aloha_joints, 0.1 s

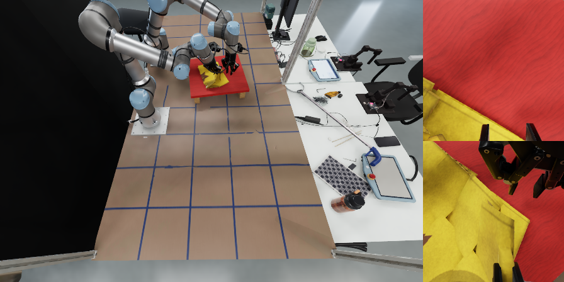R joints 91 -97 124 -136 -70 -57, 473 -142 229, 30 37 -88, 86 -50 8, 12. L joints -116 -123 -75 -73 89 -79, 571 -58 158, -1 1 -100, 79 -61 -1, 35. Camera 468 -1109 985, -3 50 -87, 100 0 -3
[-2.032, -2.140, -1.310, -1.269, 1.560, -1.383, 0.39, 1.580, -1.700, 2.161, -2.368, -1.218, -0.989, 0.13]

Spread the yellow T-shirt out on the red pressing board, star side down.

[-2.034, -2.148, -1.294, -1.288, 1.530, -1.328, 0.39, 1.580, -1.700, 2.160, -2.367, -1.218, -0.989, 0.00]
